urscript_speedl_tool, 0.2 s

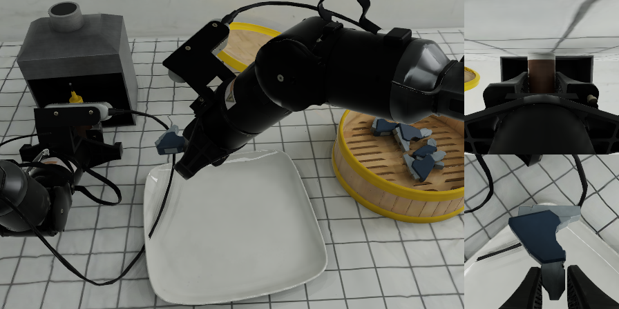R -48 384 368, -47 81 35, 54 -5 84, 15. L -243 489 505, -2 32 95, -100 0 -2, 35. Camera 527, -1 74 68, 100 1 0

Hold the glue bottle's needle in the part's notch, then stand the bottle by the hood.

speedl(in_tool([0.002, 0.000, -0.001, 0.00, -0.01, -0.02]), a=5) # right
rq_move(255) # right
speedl(in_tool([0.001, 0.001, -0.001, -0.02, 0.01, 0.00]), a=5) # left
rq_move(67) # left
